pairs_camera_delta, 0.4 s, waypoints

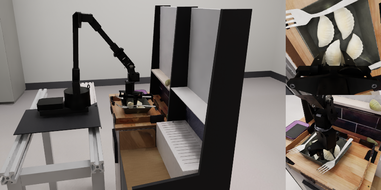R -52 37 1156, 0 95 32, 98 6 -17, 31. Camera 451, 0 -94 -33

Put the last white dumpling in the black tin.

position x=+2 y=+11 z=+6 rotation rx=+0.1 ry=+0.1 rz=-0.5 grip=-22
